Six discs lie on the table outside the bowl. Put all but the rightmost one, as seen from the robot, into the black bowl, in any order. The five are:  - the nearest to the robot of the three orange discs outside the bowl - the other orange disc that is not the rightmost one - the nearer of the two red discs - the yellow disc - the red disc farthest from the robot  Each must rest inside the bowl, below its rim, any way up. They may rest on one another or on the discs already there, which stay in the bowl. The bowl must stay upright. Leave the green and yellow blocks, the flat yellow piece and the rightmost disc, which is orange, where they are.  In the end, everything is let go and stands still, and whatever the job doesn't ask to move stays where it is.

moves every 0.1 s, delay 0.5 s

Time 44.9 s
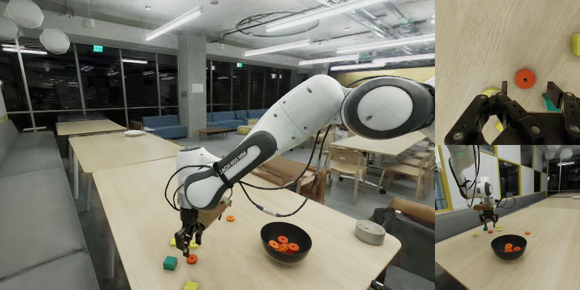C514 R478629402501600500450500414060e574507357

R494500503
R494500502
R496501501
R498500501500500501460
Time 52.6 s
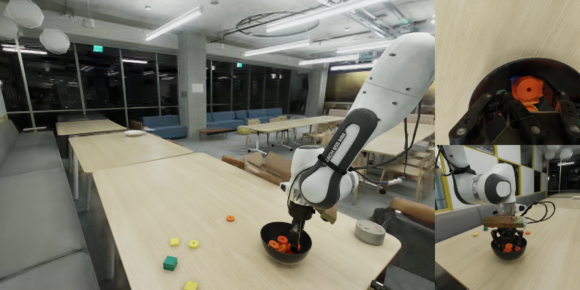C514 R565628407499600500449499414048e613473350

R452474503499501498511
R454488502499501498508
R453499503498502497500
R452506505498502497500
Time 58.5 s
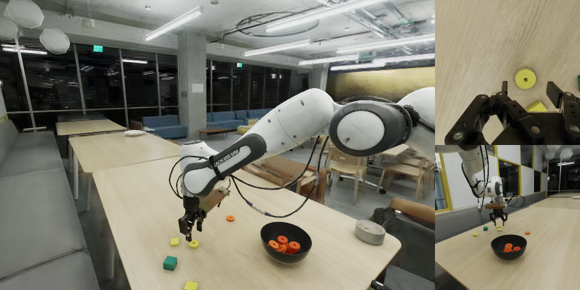C514 R478628420500600500450500414059e573516363

hold
hold
R499513500
R498525500
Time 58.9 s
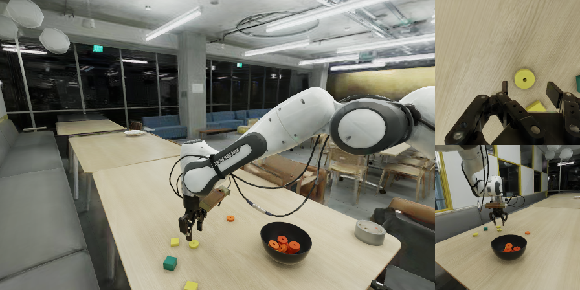C514 R478627420500600499450499414059e573515363

R498529500
R495531502
R494524504
R493516505
R492509506
R492506506
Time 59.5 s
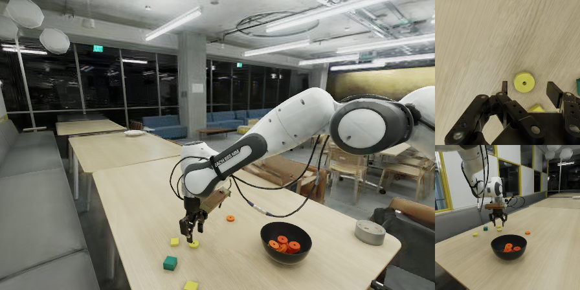C514 R479630419501600499450499414059e573516364

R493505506
R494505505
R496503504501500500460
R498500502501500500460
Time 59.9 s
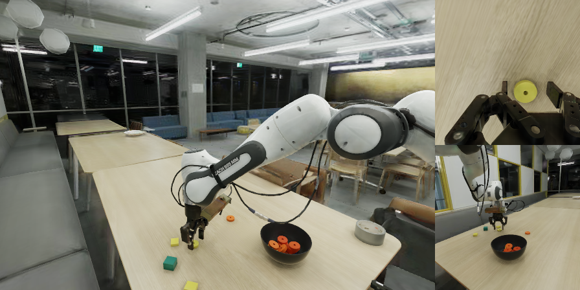C514 R479635418501600498450499414059e573518364

R499497501501500499460
R501495500501500499460
R501494499501500499462
R502494499501500499465
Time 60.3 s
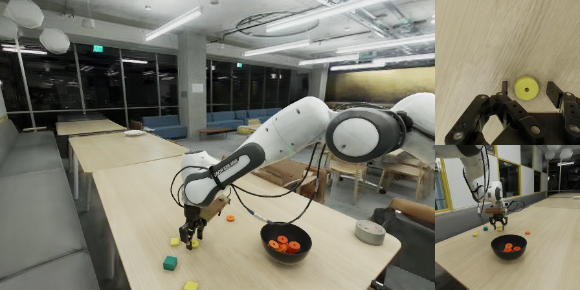C514 R478636419500600499450499414057e572520364

R504481498500500499465
R506467498500500499465
R524457496
R543451494
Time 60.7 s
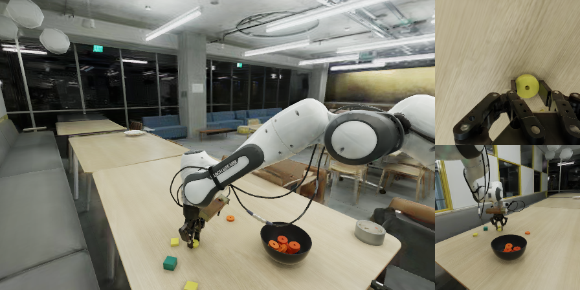C514 R477636420499600499450499414035e572521365

R560457491499500497490
R568465489499500497490
R567474486
R567480484
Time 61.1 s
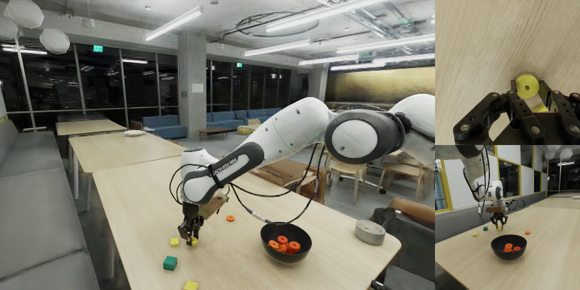C514 R476633421498600500450499414035e573519364

R567483482
R564484483
R565484483
R565484483
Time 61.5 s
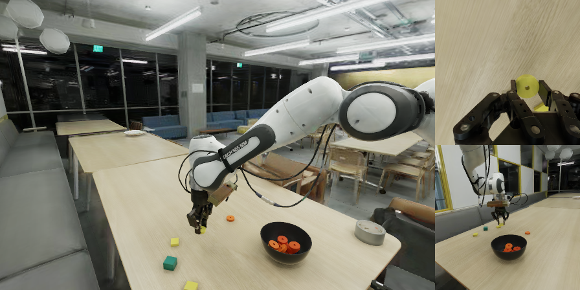C514 R485623423499600501450500414035e578507364

R563485483
R563485482
R563484482
R561485482
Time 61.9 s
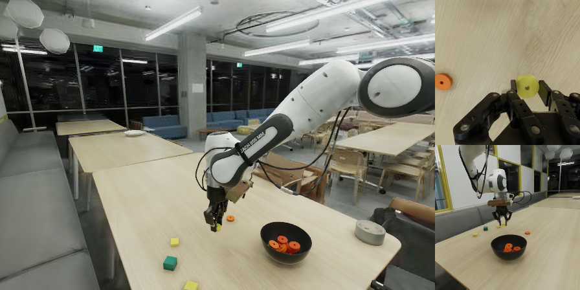C514 R500620422500600501450501413035e586496362

R562485483
R563485483
R561485483
R562486484
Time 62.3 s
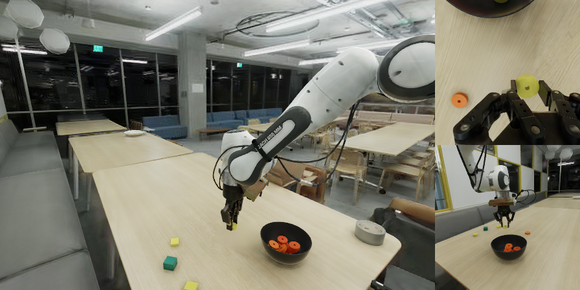C514 R514618422500600501450501413035e593488360

R562487484
R559488484
R555490483
R549492483
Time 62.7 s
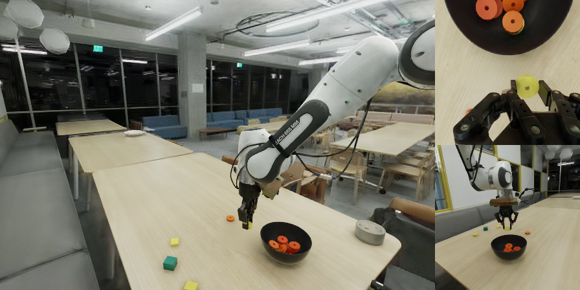C514 R528616421500600501451501413035e600482357

R542493483
R536494484
R530494485
R526496486
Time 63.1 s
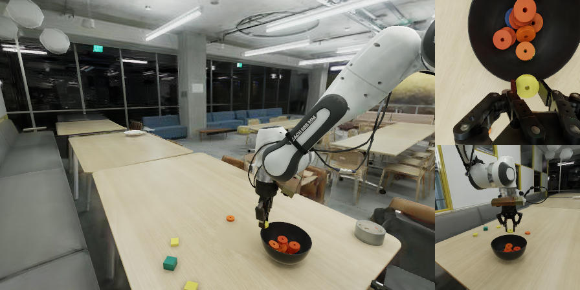C514 R542615420501600500451501413035e607477353

R523497487
R521499488
R521500488
R520500488
